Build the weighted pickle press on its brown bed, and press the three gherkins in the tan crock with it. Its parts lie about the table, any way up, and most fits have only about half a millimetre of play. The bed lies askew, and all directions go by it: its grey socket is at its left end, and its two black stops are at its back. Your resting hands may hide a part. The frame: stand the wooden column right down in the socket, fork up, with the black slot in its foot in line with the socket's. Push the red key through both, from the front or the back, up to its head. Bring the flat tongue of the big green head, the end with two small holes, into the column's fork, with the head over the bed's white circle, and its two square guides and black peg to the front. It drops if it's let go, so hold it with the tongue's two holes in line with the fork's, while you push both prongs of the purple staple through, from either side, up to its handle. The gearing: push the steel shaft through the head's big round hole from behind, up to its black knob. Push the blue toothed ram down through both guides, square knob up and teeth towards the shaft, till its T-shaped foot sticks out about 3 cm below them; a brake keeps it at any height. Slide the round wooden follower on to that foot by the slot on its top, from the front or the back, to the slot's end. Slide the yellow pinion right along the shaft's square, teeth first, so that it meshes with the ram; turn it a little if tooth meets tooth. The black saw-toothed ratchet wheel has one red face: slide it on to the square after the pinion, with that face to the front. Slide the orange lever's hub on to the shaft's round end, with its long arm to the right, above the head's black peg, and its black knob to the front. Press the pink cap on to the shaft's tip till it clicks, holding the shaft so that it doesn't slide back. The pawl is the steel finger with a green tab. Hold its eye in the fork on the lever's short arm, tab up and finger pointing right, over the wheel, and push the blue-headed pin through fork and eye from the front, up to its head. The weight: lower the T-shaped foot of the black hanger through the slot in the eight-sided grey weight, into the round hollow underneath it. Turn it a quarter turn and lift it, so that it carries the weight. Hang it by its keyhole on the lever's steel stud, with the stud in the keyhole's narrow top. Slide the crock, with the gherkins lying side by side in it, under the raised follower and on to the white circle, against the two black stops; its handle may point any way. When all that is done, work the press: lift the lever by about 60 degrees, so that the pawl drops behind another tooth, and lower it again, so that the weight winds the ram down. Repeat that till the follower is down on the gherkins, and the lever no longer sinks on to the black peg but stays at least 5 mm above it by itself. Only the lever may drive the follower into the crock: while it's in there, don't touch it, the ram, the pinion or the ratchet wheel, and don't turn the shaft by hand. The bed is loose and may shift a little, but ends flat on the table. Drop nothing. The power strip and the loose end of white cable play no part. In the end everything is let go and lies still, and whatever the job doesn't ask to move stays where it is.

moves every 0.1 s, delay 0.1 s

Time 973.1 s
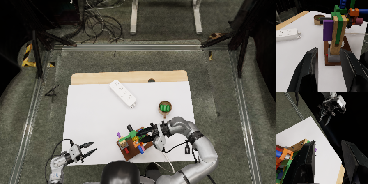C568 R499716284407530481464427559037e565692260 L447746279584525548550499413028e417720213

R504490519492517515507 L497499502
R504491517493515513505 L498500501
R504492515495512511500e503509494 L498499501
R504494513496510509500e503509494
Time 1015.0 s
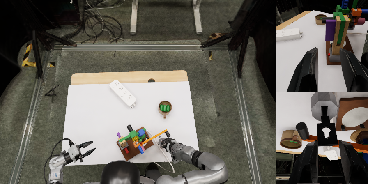C568 R533762288474587542412496453028e569685251 L446746279584525549550500414029e417720213

R490502503499497501490
R491501502e500506503
R493501500e501505500
R494500499
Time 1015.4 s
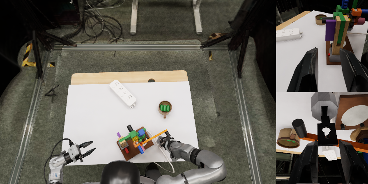C568 R532763288473587541412495452028e569687252 L446746279584525549550500414029e417720213

R494498500
R495499499
R495501497
R495501497
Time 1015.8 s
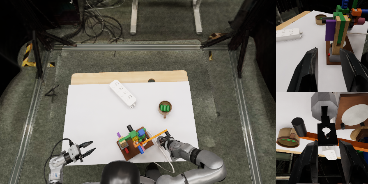C568 R532763289473587541413496452028e569687252 L446746279584525549550500414029e417720213

R495500497
R495500497
R495500497
R495500497
R495500497
R495500497
R495501497
R496501497
R498501498
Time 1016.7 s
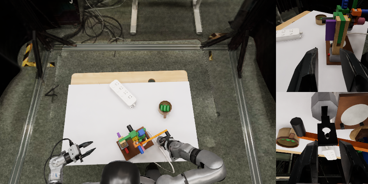C568 R531763289473587541413495451028e569687252 L446746279584525549550500414029e417720213

R498500499
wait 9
R499500502
R497500505
R497499507
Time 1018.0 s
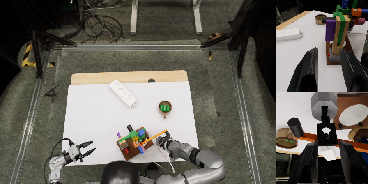C568 R530763289471587540413494451028e568688253 L446746279584525549550500414029e417720213

R500499507
R502499505
R502500502
R502499502
